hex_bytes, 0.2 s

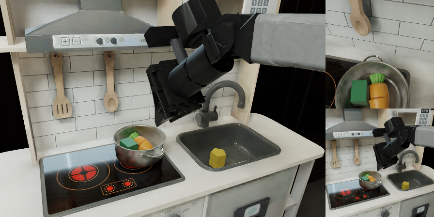R 17 239 479, -46 65 61, 80 0 60, 32. Camera 421, 2 41 91, 100 -5 0

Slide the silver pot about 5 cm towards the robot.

8368789177A98D88468E2
